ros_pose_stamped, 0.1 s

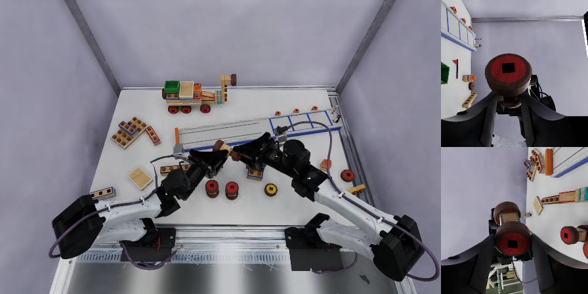R 227 -31 254, 60 77 -20, -1 -25 -97, 51. L 224 23 248, 82 -57 6, -5 3 100, 31. Camera -173 15 960, 51 2 -86, 1 -100 -2
right_pose: {position: {x: 0.2271, y: -0.0309, z: 0.2540}, orientation: {x: -0.751, y: 0.196, z: -0.249, w: 0.580}}
right_gripper: {position: 0.0513}
left_pose: {position: {x: 0.2240, y: 0.0231, z: 0.2481}, orientation: {x: 0.606, y: 0.318, z: 0.340, w: 0.645}}
left_gripper: {position: 0.0311}

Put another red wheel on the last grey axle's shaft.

right_pose: {position: {x: 0.2200, y: -0.0271, z: 0.2428}, orientation: {x: -0.759, y: 0.187, z: -0.238, w: 0.576}}
right_gripper: {position: 0.0108}
left_pose: {position: {x: 0.2196, y: 0.0191, z: 0.2615}, orientation: {x: 0.595, y: 0.308, z: 0.329, w: 0.666}}
left_gripper: {position: 0.0000}
